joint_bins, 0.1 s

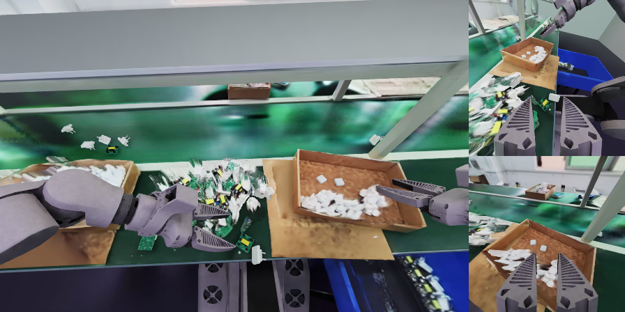R joints -128 -60 51 -128 64 -59 15, 467 -380 154, 66 26 -70, 37 -93 -1, 55. L joints 109 88 -17 -129 -59 33 -50, 336 102 147, 3 -73 -68, -97 -20 17, 77. Camera 212 67 646, 60 3 -80, 2 -100 -2

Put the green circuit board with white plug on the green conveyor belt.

125 127 130 128 131 131 126 120 91 105 161 131 165 131 98 166
